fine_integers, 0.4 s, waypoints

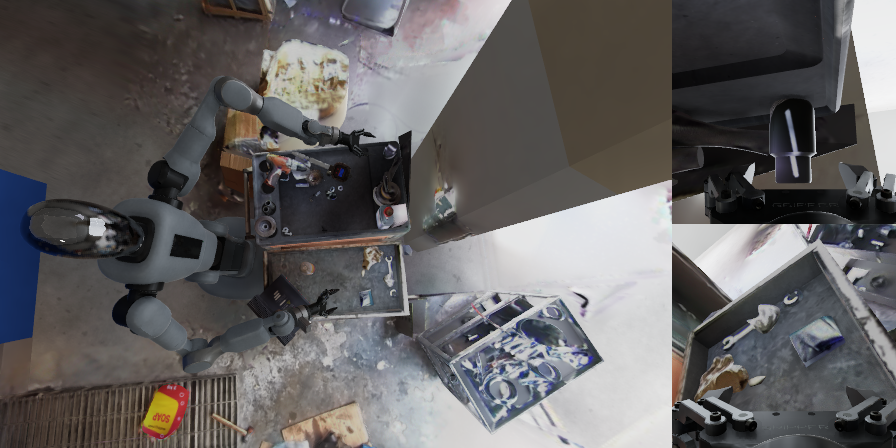R 622 -127 -80, 74 39 -54, 2 -83 -56, 102. L 687 569 96, 93 8 -36, -6 99 9, 79. Camera 602 -21 1305, -3 17 -98, 99 14 0
62247,-12696,-8002,-23454,2968,-10542,10180,68680,56885,9624,25,19383,1212,7884

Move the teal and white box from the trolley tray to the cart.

64770,-8011,-9632,-25648,1074,-10483,10180,68700,56910,9644,43,19376,1200,7903
